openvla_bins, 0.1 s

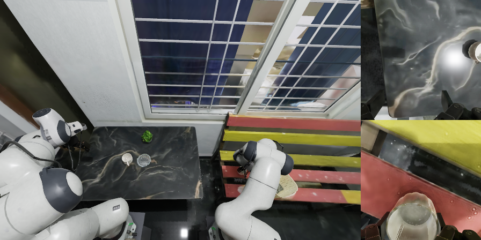R 563 459 1323, -3 64 77, 93 -27 26, 71. L -614 191 903, -2 64 77, 100 4 0, 87. Camera 1081, 3 -64 -77

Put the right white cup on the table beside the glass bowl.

128 127 125 127 128 128 88 128 128 128 128 128 128 255
